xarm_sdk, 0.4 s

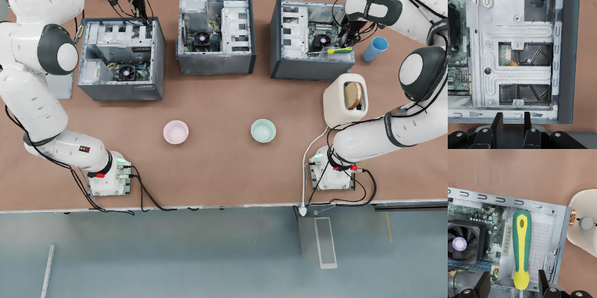R 504 -562 223, -1 3 -100, -100 -10 0, 56. L 630 330 229, 0 0 -100, 100 1 0, 26. Camera -237 2 1144, 26 -2 -97, -3 -100 1
right.set_servo_cartesian([503.6, -562.3, 223.5, 179.7, 1.6, -84.5])
right.set_gripper_position(535)
left.set_servo_cartesian([630.4, 329.9, 229.5, -179.7, 0.2, 90.4])
left.set_gripper_position(253)

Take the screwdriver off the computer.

right.set_servo_cartesian([497.3, -578.3, 222.7, 179.9, 0.1, -87.1])
left.set_servo_cartesian([630.4, 329.8, 229.3, -179.8, 0.3, 90.4])
left.set_gripper_position(250)
